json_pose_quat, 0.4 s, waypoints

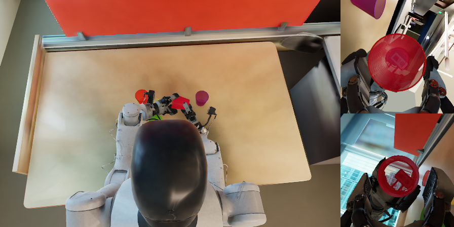R 490 -115 189, 88 40 26, 32 -9 -94, 86. L 503 -74 189, 35 -89 -28, 41 -12 90, 80. Camera 6 -10 1323, 36 -2 -93, -6 -100 0
{"right": {"position": [0.490, -0.115, 0.189], "rotation": [0.617, -0.544, 0.269, -0.500], "gripper": 0.086}, "left": {"position": [0.503, -0.074, 0.189], "rotation": [0.599, 0.749, 0.282, 0.011], "gripper": 0.080}}

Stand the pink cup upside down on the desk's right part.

{"right": {"position": [0.490, -0.116, 0.190], "rotation": [0.617, -0.544, 0.265, -0.503], "gripper": 0.060}, "left": {"position": [0.504, -0.074, 0.190], "rotation": [0.601, 0.748, 0.282, 0.011], "gripper": 0.069}}
